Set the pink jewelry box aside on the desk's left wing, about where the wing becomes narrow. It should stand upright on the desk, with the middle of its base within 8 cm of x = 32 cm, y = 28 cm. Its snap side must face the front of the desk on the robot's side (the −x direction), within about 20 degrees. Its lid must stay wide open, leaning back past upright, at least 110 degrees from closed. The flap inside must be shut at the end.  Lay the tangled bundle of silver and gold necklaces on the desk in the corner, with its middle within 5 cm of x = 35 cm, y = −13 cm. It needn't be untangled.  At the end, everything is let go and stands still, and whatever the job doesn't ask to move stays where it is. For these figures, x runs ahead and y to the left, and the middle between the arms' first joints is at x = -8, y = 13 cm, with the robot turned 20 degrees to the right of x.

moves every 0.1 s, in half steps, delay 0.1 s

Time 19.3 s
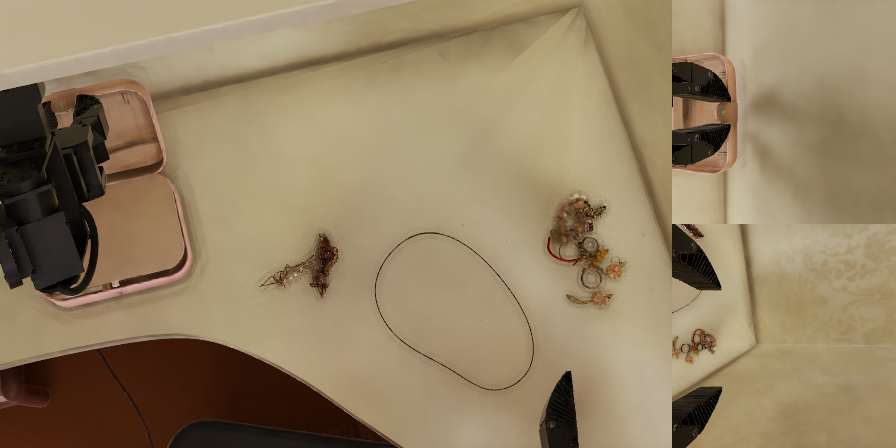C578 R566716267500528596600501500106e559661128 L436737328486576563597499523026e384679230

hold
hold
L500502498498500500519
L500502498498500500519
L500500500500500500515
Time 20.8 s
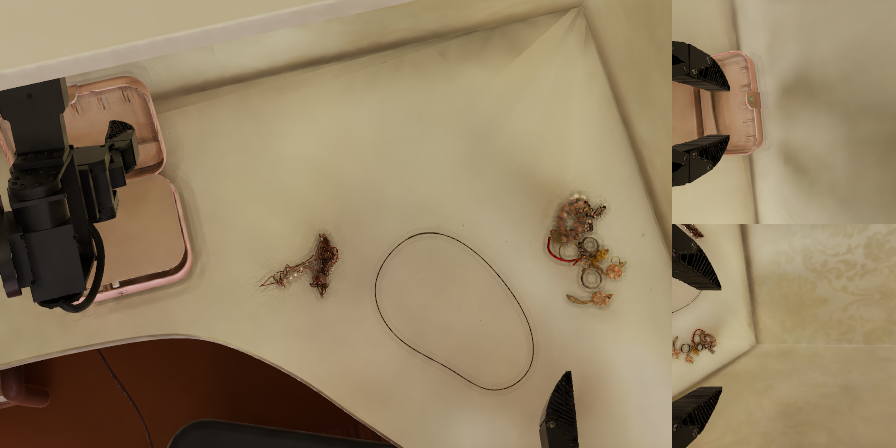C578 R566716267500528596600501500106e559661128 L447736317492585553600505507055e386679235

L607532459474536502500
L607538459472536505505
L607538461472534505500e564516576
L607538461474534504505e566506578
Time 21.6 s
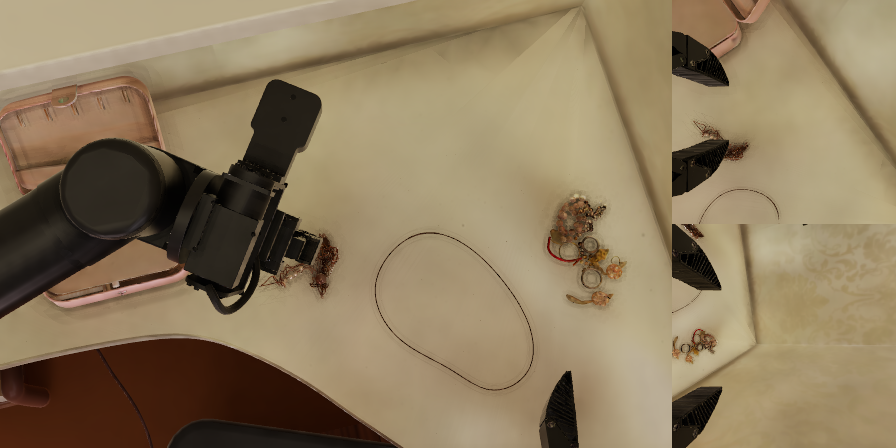C578 R566716267500528596600501500106e559661128 L487750300505598518591503460064e412687258

L554522483487518504500e544470553
L533514490492512503500
L525510492494508501500
L511506496e509484519
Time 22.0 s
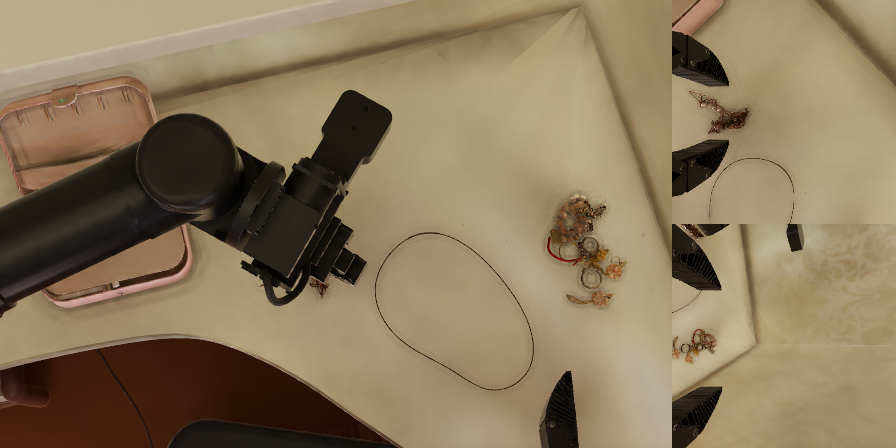C578 R566716267500528596600501500106e559661128 L497755295505600508586500449064e421684266

L504500499e501484516
L495498505
hold
hold
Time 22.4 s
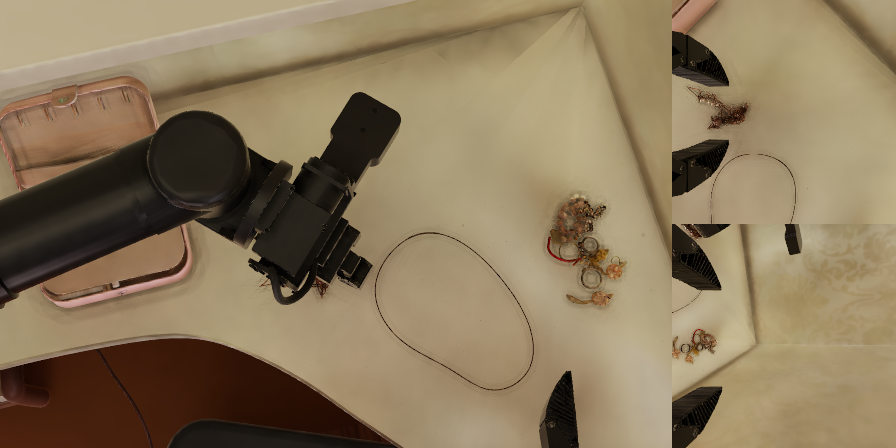C578 R566716267500528596600501500106e559661128 L498755295505600507586500448064e422683268

hold
L501522504
L501546504
L500548498
L499536494e505494507
L501522496e502486512
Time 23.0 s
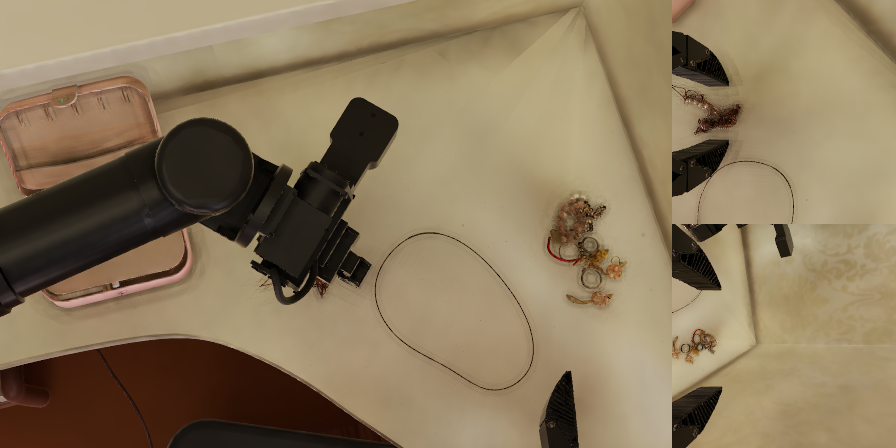C578 R566716267500528596600501500106e559661128 L499763295506600507586499448064e423684268

L494516503
L496510503
L498508500
L500504500500500502494
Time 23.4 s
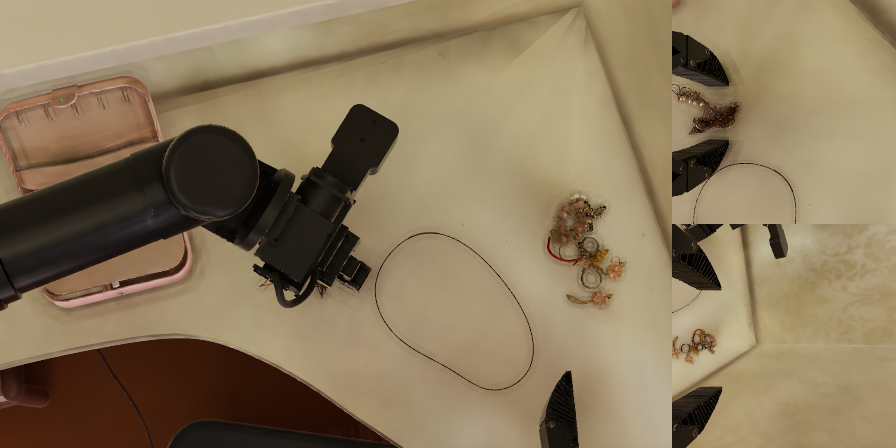C578 R566716267500528596600501500106e559661128 L498765296505600508586500448064e423683269

L500504498498500500494
L502502498498500500487
L498500500500500500487
L500502500500500500487
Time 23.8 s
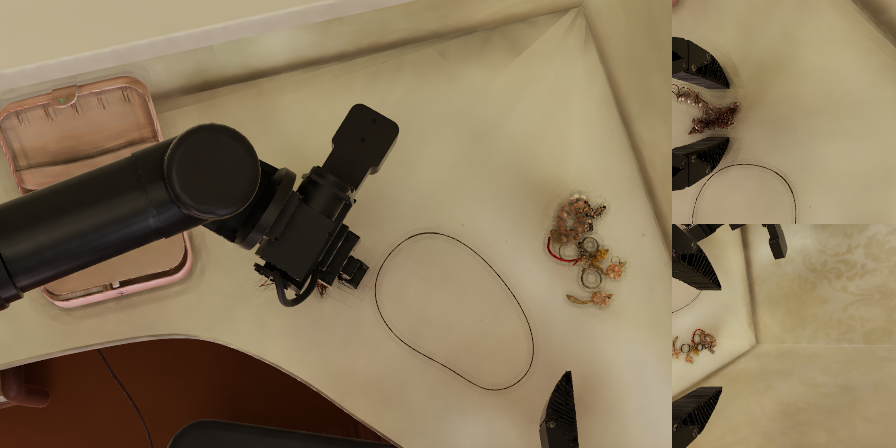C578 R566716267500528596600501500106e559661128 L498765296505600507586500448055e423683269

L500502498500500500487
L499504496500500500487
L499504496498500500487
L497506496498500500487
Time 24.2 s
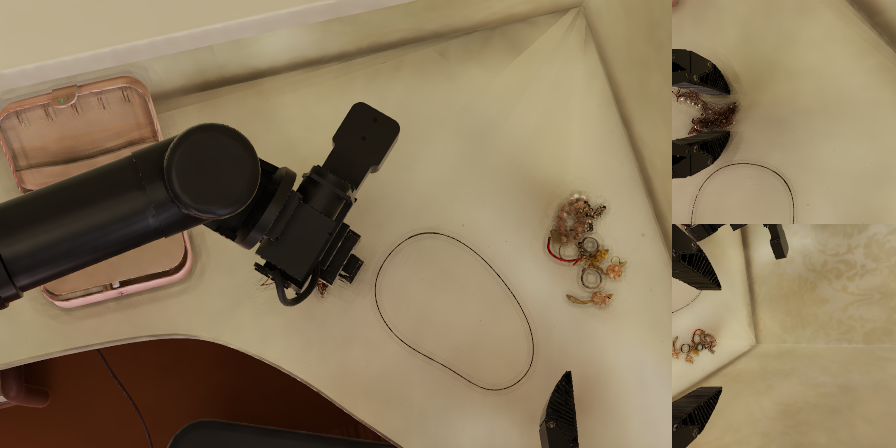C578 R566716267500528596600501500106e559661128 L498765296505600508586500448042e423683269

L497506496498500500494
L497504496500500502494
L497494496500500502494
L497482494500500500504
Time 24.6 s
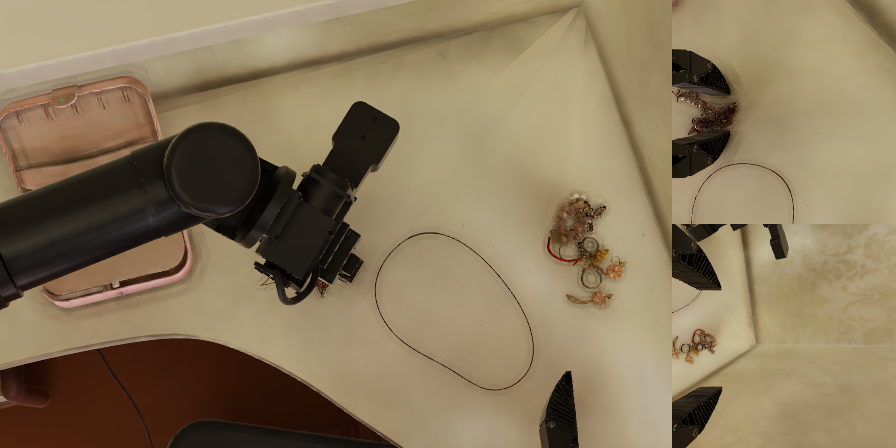C578 R566716267500528596600501500106e559661128 L498764296504600508586501448042e422682269

L502466498e488476514
L501458504e489468520
L499464508
L499476504
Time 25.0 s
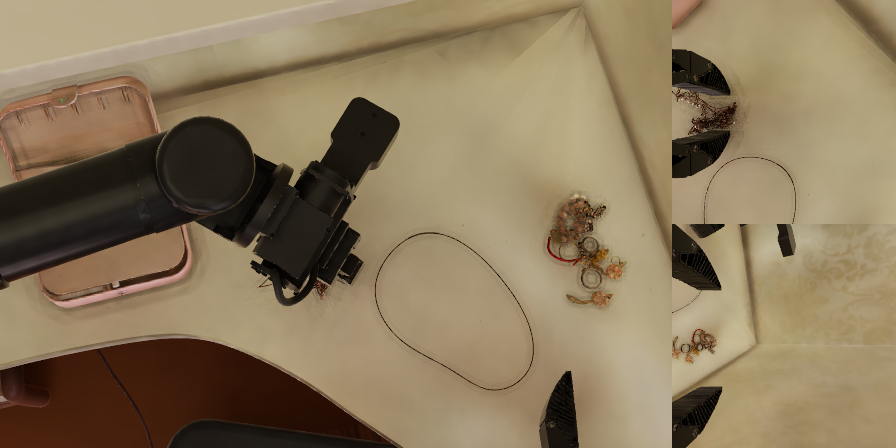C578 R566716267500528596600501500106e559661128 L498759295505600507586500449042e421679271

L500488502
L501494504e501488508
L500496502e501490508
L500496502
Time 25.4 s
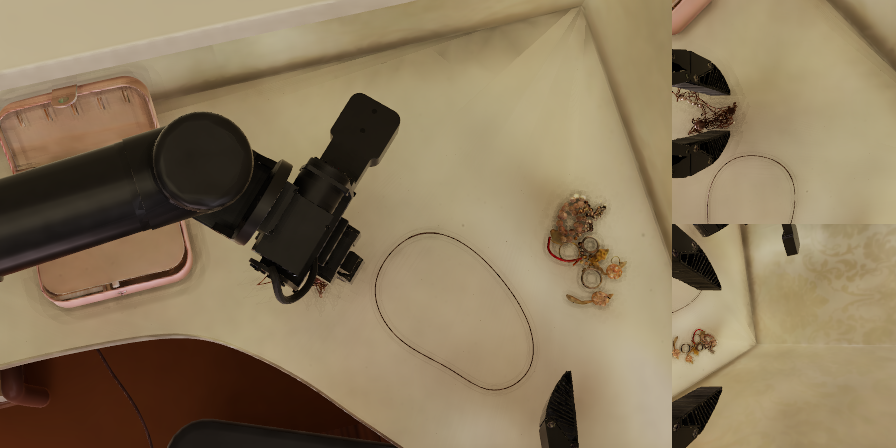C578 R566716267500528596600501500106e559661128 L498757296505600507586500449042e420677272

hold
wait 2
L519496517502494498500
L536496532502486498500
L557494551503478495500
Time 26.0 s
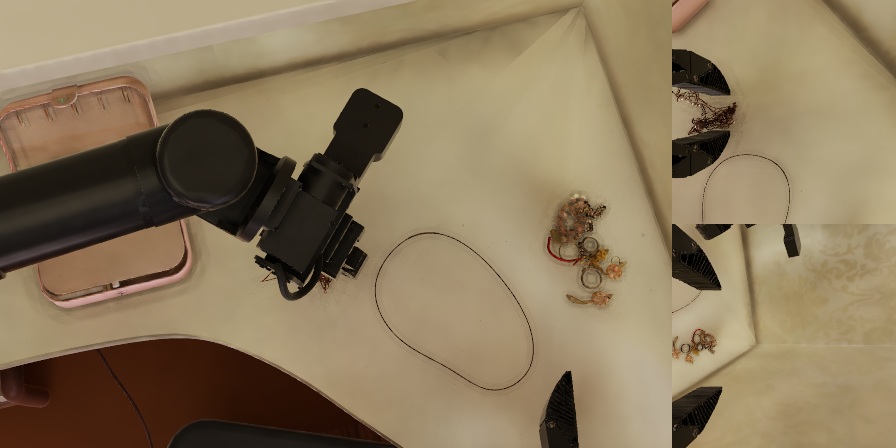C578 R566716267500528596600501500106e559661128 L502756298505600508588499452042e424677273

L569494561505472493500
L577494568507470491500e560492520
L577494568507472491500e564488519
L573494569507472495500
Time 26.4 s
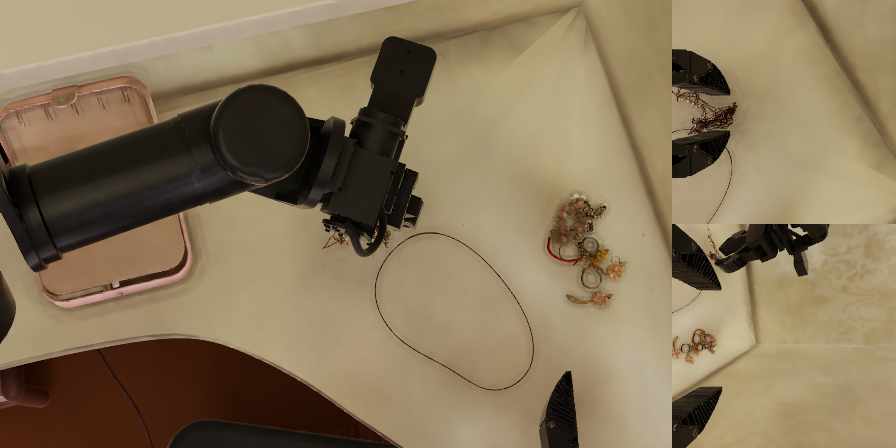C578 R566716267500528596600501500106e559661128 L517755312509599514596495471042e436677276

L574494565505472493500
L576496564505470491500
L573500569507470493500
L550514546505480495500
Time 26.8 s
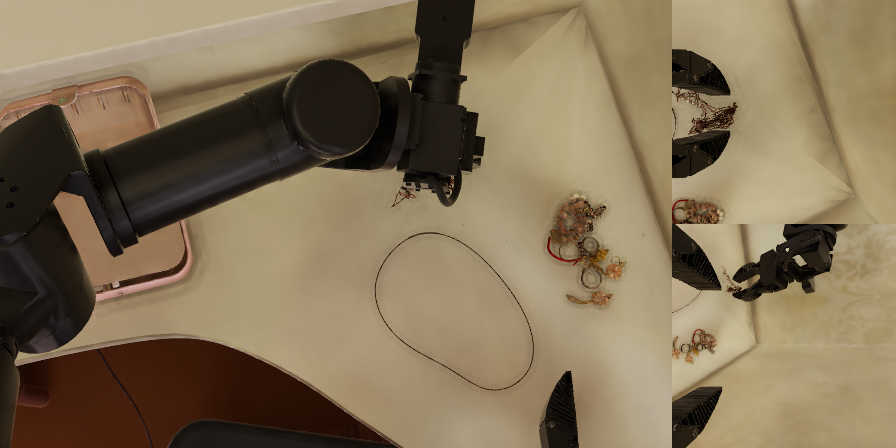C578 R566716267500528596600501500106e559661128 L532754325511597520599490492042e450676277

L527526526502490498500
L509532517
L508526511500496500500
L505518507
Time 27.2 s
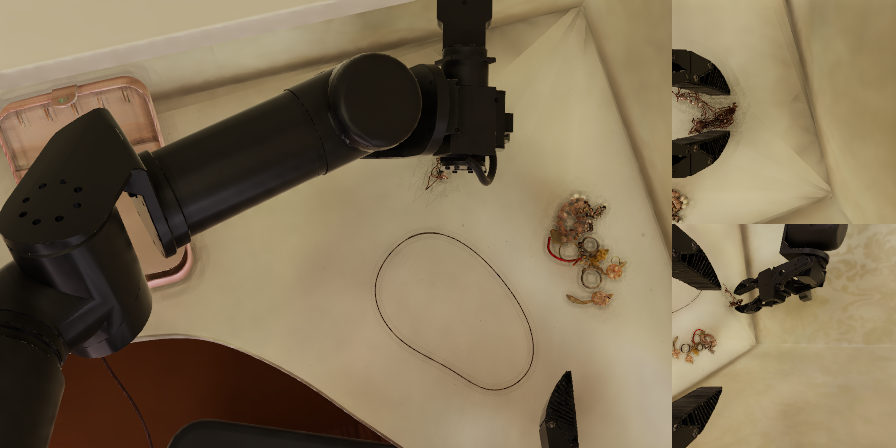C578 R566716267500528596600501500106e559661128 L537759329512597521599489497042e458675277

L503516506
L502510502
hold
hold
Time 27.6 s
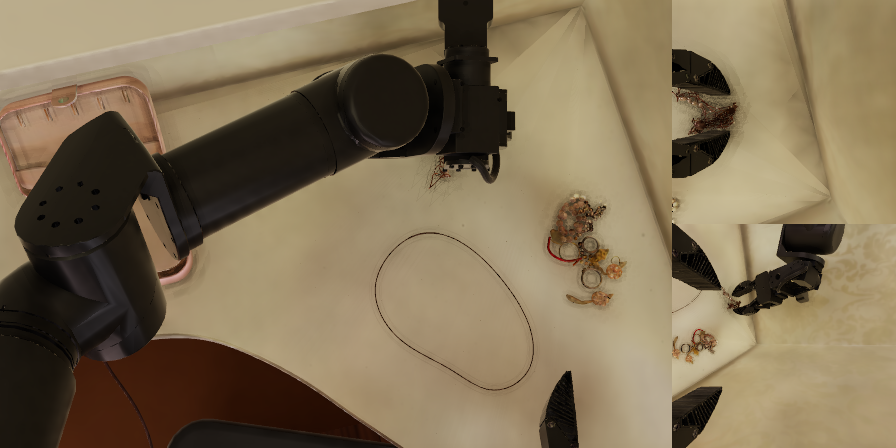C578 R566716267500528596600501500106e559661128 L537761330512597521599489498042e461675276

hold
L500500500502500502520
L500500500502500500520
L502500498500500500516
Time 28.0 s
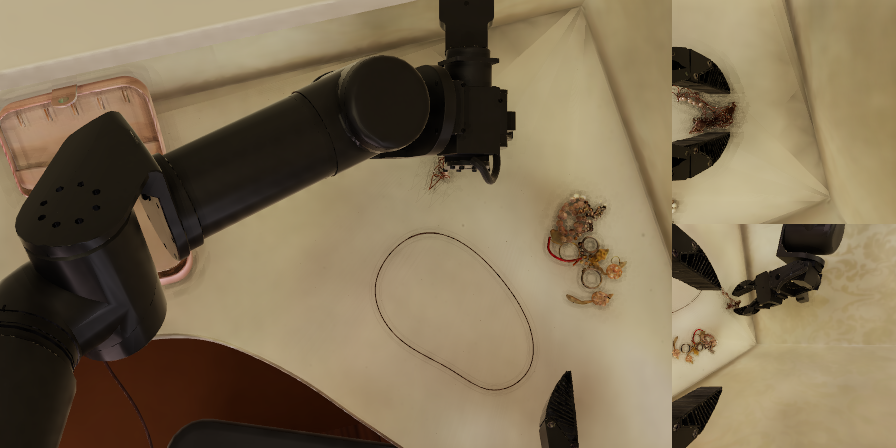C578 R566716267500528596600501500106e559661128 L537761330511597522599489497051e461675276

L496504499500498500506
hold
hold
hold
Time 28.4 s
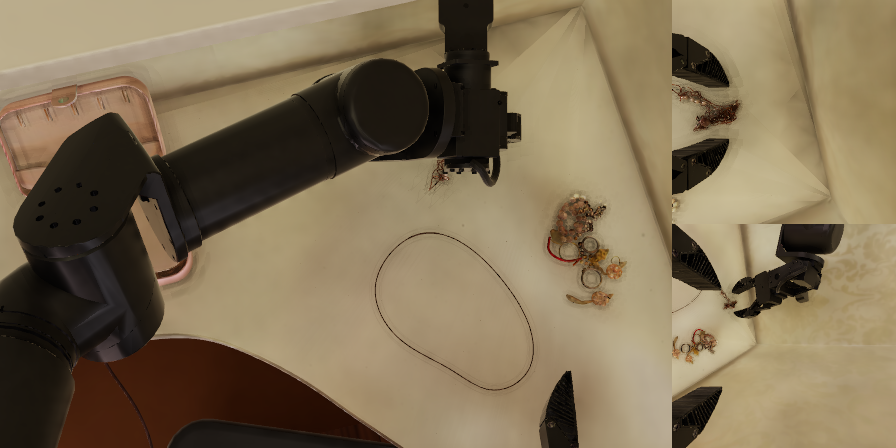C578 R566716267500528596600501500106e559661128 L537761329511597522599489498061e460675276

hold
L497474496500500500506
L495450493500500500506
L485438484500500498508
L474438478500500498506
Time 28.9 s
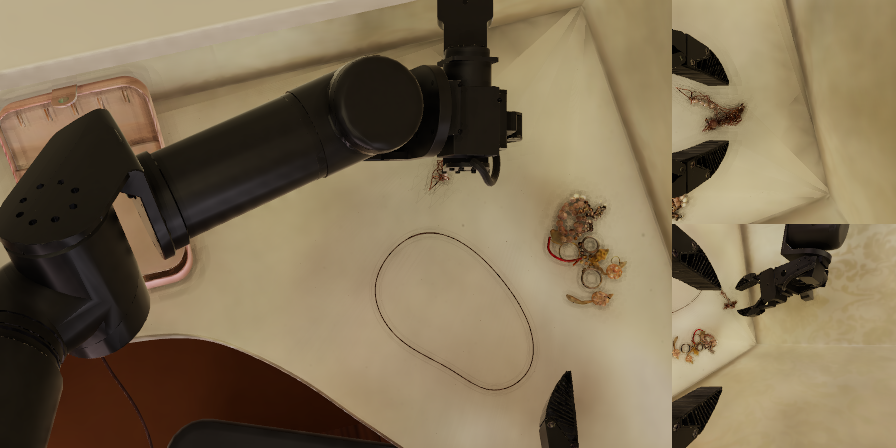C578 R566716267500528596600501500106e559661128 L535755328510597522599490498066e456676277

L461444472500502498506
L457446465
L474468478e452488506
L497488492e483486509
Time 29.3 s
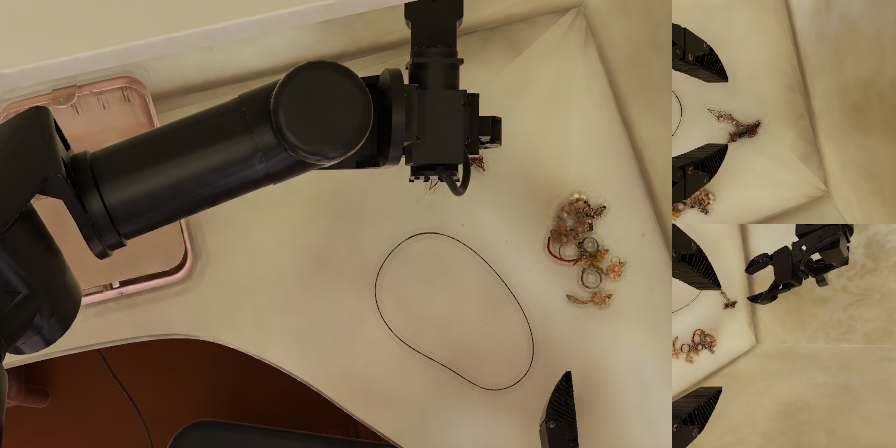C578 R566716267500528596600501500106e559661128 L527744322511597521599489498073e443676278

hold
hold
hold
hold
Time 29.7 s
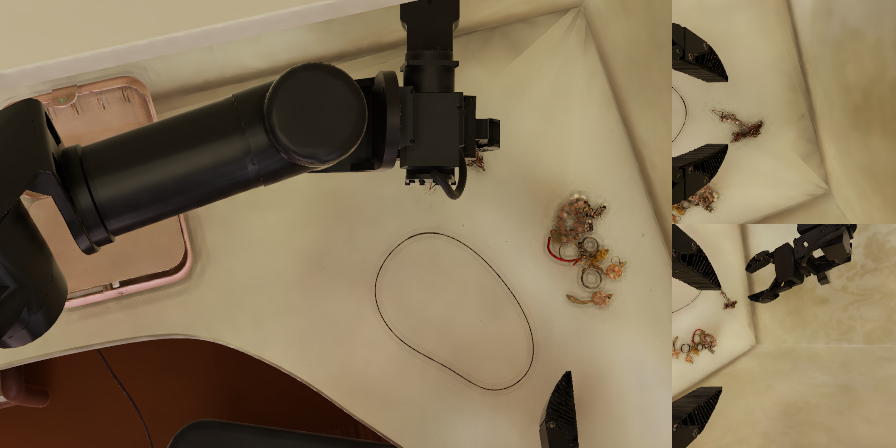C578 R566716267500528596600501500106e559661128 L527743322511597521599489497073e442675278

hold
hold
hold
hold
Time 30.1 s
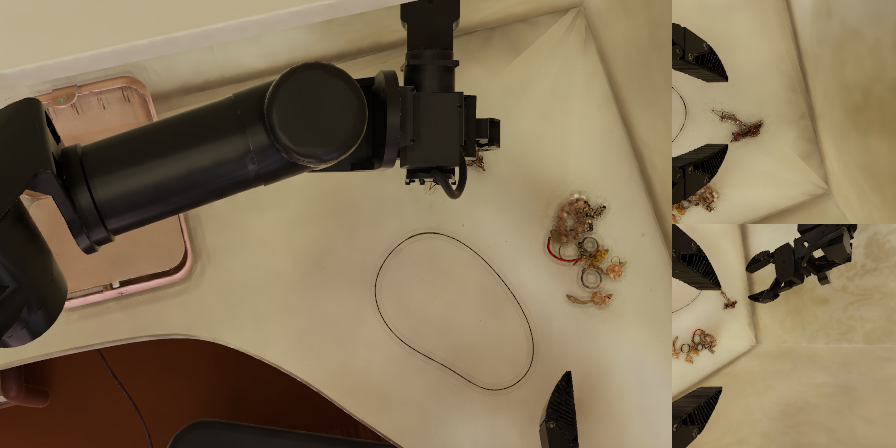C578 R566716267500528596600501500106e559661128 L527743322511597521599489497073e442675278

hold
hold
hold
hold
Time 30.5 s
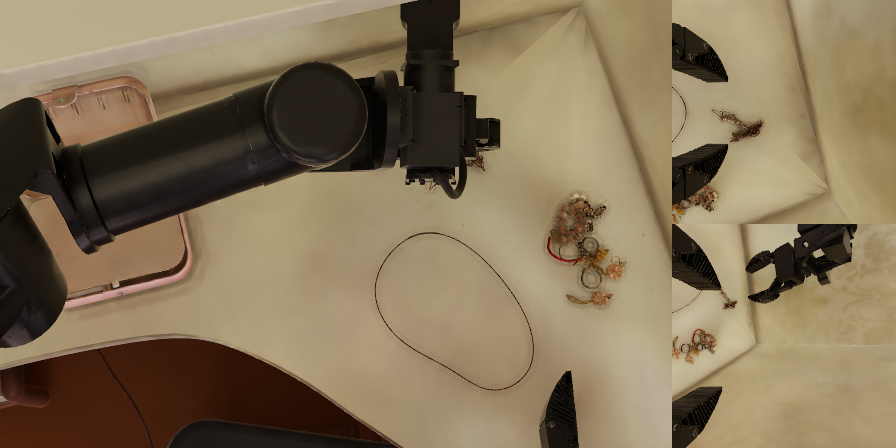C578 R566716267500528596600501500106e559661128 L527743322511597521599489497073e442675278

hold
hold
hold
hold
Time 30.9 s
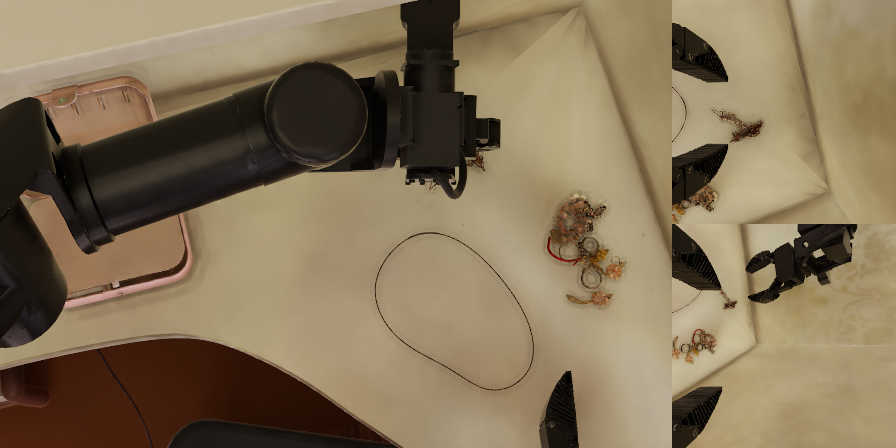C578 R566716267500528596600501500106e559661128 L527743322511597521599489497073e442675278

done
